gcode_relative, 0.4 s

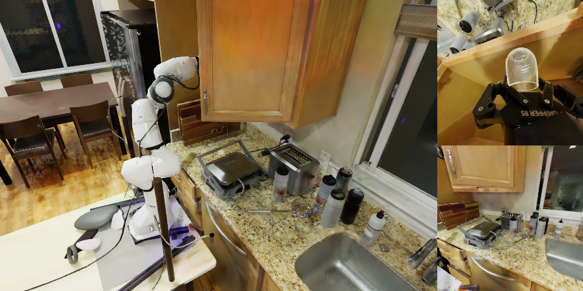R 722 155 589, 56 -23 -80, 36 93 -2, 74. Camera -223 -925 1085, 44 72 -54, 85 -52 0

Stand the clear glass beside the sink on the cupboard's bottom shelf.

G91 G1 X0.1 Y0.2 Z-7.9 A0.0 B0.0 C0.0 S33.5
